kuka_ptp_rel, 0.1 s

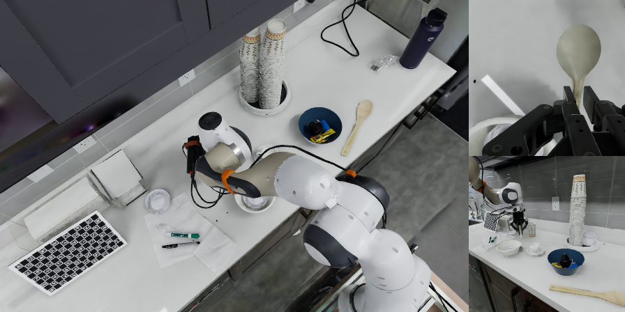R joints 13 28 -7 -98 3 124 133, 657 84 84, -3 1 -100, 79 -61 -3, 16. Camera 202 323 1241, 36 -25 -90, -63 -77 -5

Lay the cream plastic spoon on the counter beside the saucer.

PTP_REL {A1 -0.33, A2 -0.51, A3 -0.66, A4 -1.12, A5 0.33, A6 0.93, A7 0.87}
GRIP(0.0)
